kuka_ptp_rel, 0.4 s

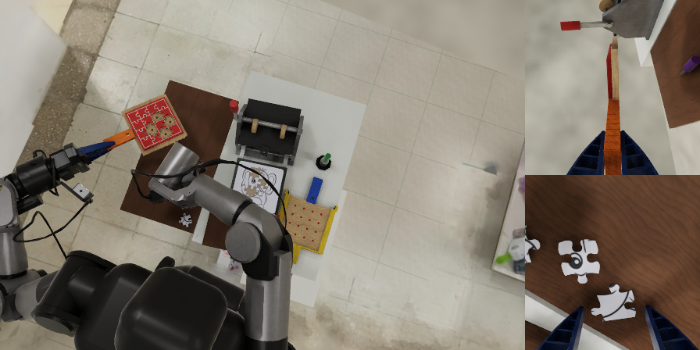R joints -117 -7 93 -68 70 -71 37, 313 138 19, 0 0 -100, 71 71 0, 51. L joints 26 39 49 -114 -55 -67 67, 316 366 172, 78 -60 -17, -13 11 -99, 12. Camera 228 -119 1245, 16 8 -98, 41 -91 0

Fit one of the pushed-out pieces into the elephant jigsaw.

R: PTP_REL {A1 0.62, A2 0.51, A3 0.53, A4 0.25, A5 0.42, A6 0.64, A7 0.11}
R: GRIP(50.9)
L: GRIP(0.0)
